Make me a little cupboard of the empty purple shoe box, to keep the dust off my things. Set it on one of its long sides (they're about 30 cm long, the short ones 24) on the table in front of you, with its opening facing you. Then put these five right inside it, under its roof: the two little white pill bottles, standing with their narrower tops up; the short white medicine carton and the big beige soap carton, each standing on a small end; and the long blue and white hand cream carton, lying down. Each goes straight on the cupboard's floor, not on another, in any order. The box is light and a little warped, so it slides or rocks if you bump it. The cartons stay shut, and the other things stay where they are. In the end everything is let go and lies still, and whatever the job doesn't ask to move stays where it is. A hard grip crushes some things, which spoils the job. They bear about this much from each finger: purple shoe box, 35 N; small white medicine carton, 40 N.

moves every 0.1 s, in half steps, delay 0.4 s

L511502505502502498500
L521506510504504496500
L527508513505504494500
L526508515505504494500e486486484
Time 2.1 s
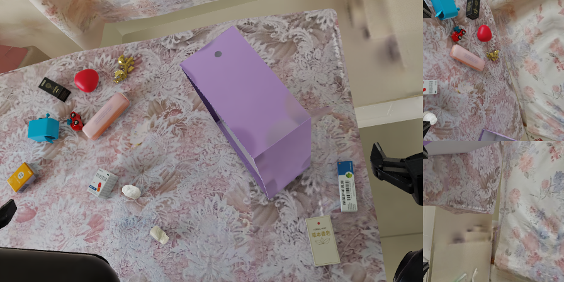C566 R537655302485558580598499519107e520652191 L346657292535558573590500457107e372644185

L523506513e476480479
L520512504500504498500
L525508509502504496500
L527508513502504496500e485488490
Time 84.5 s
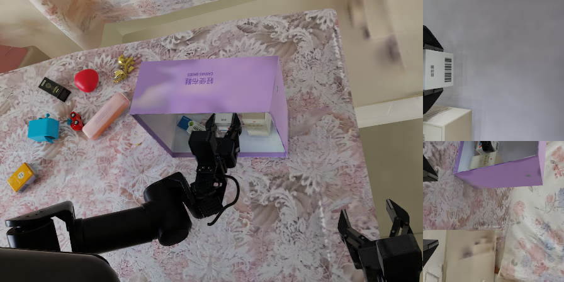C566 R520681277484547587598500519069e579593206 L451708338511532594599500489040e379648255

L500500498502500498514
L500500500502500500511
L500502498500500500509
hold
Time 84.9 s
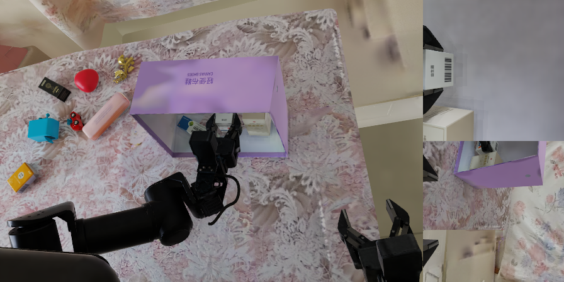C566 R520681277484547587598500519069e579593206 L451708339511532594599500489040e380648255

hold
hold
hold
hold
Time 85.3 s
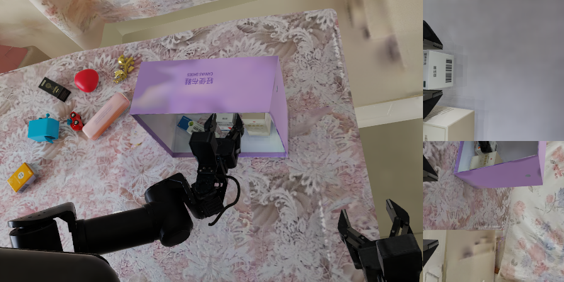C566 R520681277484547587598500519069e579593206 L451709339511531594599500489050e380649255

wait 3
L497498490
L497496477
L495498469
L498498468
L497498477
L498498480
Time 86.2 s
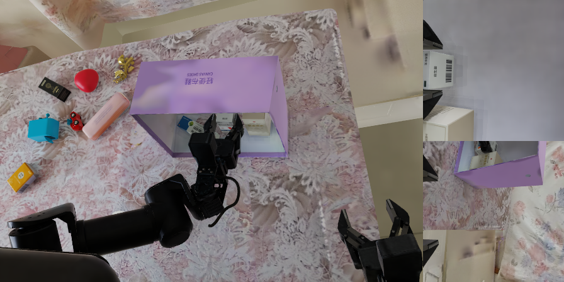C566 R520681277484547587598500519069e579593206 L451708337511531595599499489050e379649254

L495496475
L495496469
L495496469
L497496470
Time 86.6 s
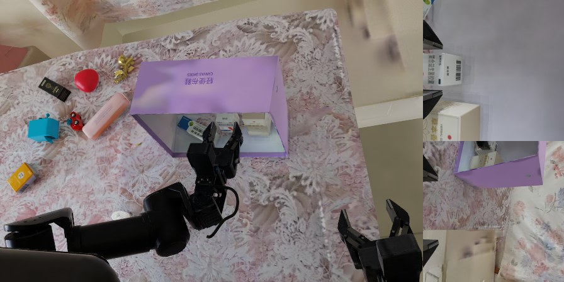C566 R520681277484547587598500519069e579593206 L450707332511531595599499489050e376649252

L497496470
L498498480e492504483
L496498481e490504481
L491496477
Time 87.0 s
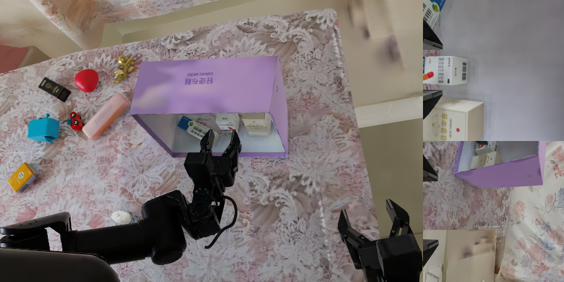C566 R520681277484547587598500519069e579593206 L450706327511530595599499489050e374649251

L489494473
L491494471
L491496471
L491496471
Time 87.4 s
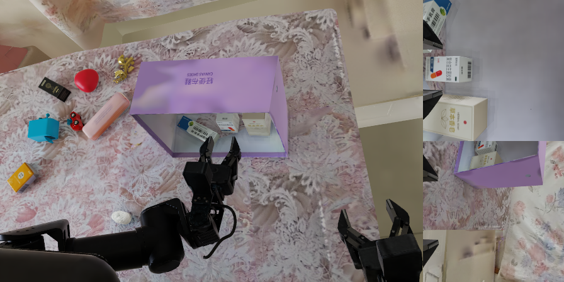C566 R520681277484547587598500519069e579593206 L449705322511531595599499489050e371650248

L491496471
L492494469
L494498481
L490498485
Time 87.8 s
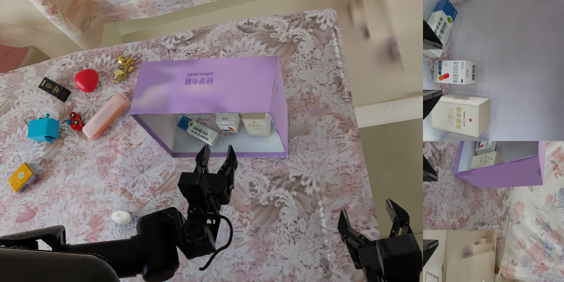C566 R520681277484547587598500519069e579593206 L447704317511531595599499489050e368649246

L482496482498498500500
L478496477e479498475
L480494478e477498475
L476496479
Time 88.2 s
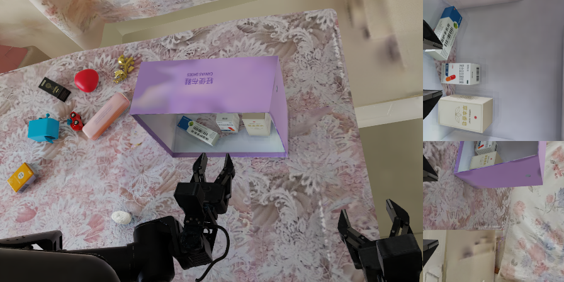C566 R520681277484547587598500519069e579593206 L446703312511531595599499489050e366649244

L476496481
L476494479500498498500
L478496477
L488498484
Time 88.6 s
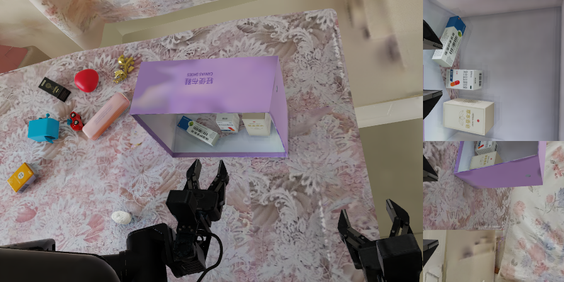C566 R520681277484547587598500519069e579593206 L442702308510531594599499489050e362649240

L485498488
L480496486
L474498481498500500500e474492477
L474496481e475492475
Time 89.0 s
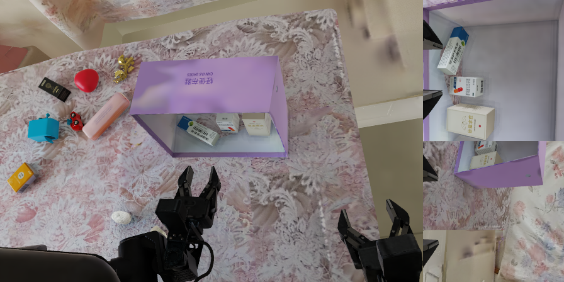C566 R520681277484547587598500519069e579593206 L438701304510531595600498490050e358647238

L474496483
L474496485498500500500
L474494485
L474494483
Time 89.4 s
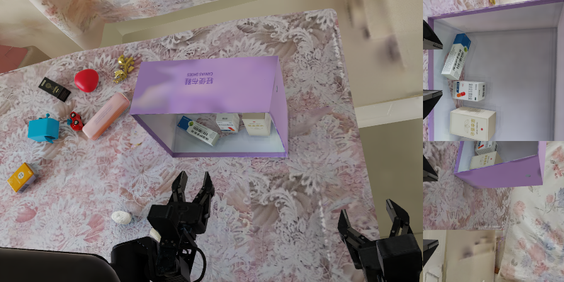C566 R520681277484547587598500519069e579593206 L434700301510532594599498490050e354646236

L485498486
L485498488498498500500
L480496486e482490480
L474496483e478488477
